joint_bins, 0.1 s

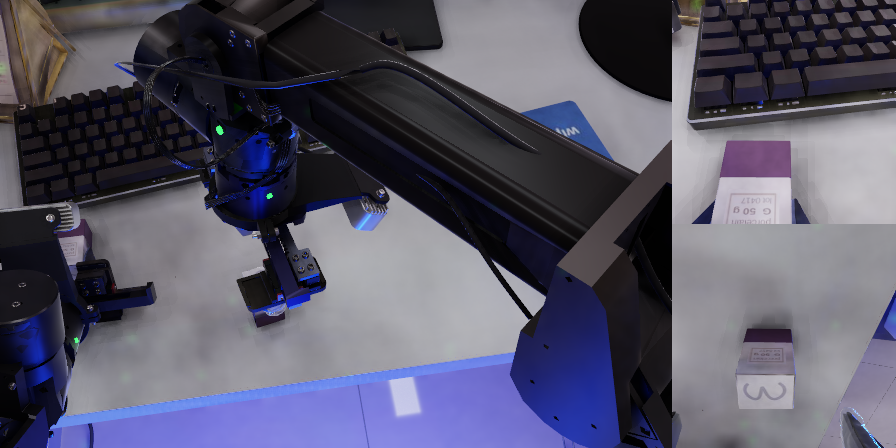R joints 34 135 131 -83 -3 115, 384 -32 83, -2 7 -100, -99 -14 1, 76. L joints -26 121 47 50 -20 -8, 466 140 15, 90 -7 -43, -8 -100 -1, 32. Camera 70 -27 611, 53 -12 -84, -23 -97 0

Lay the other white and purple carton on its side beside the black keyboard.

128 128 127 129 128 128 222 128 128 128 128 128 128 90
